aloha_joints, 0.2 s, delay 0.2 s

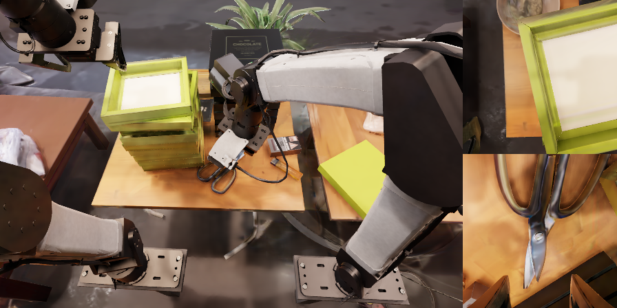R joints 40 100 69 -47 1 -111, 277 11 80, 18 12 -98, 46 86 19, 44. L joints 14 78 98 -85 5 10, 274 271 309, 43 1 -90, 4 -100 1, 98. Camera -85 8 559, 58 4 -82, 5 -100 -1
[0.237, 1.368, 1.711, -1.482, 0.089, 0.181, 1.00, 0.698, 1.747, 1.210, -0.813, 0.022, -1.937, 0.45]

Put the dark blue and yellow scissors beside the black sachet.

[0.237, 1.368, 1.711, -1.482, 0.089, 0.181, 1.00, 0.705, 1.801, 1.238, -0.800, 0.019, -1.956, 0.45]
